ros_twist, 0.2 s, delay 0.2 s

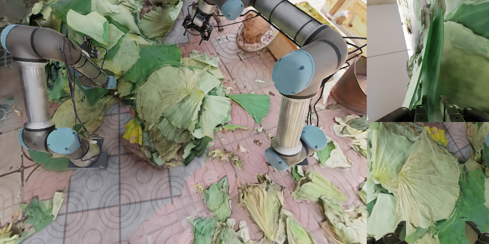R 527 -33 469, -3 31 -95, 43 86 27, 87. L 715 610 314, 98 4 -21, -21 20 -96, 22. Camera -286 17 1196, 42 0 -91, -1 -100 -1

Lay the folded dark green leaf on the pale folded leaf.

right_twist: {linear: {x: 0.000, y: 0.000, z: 0.000}, angular: {x: 0.00, y: 0.00, z: 0.00}}
right_gripper: {position: 0.087}
left_twist: {linear: {x: -0.143, y: -0.006, z: 0.022}, angular: {x: 0.00, y: 0.07, z: 0.00}}
left_gripper: {position: 0.022}
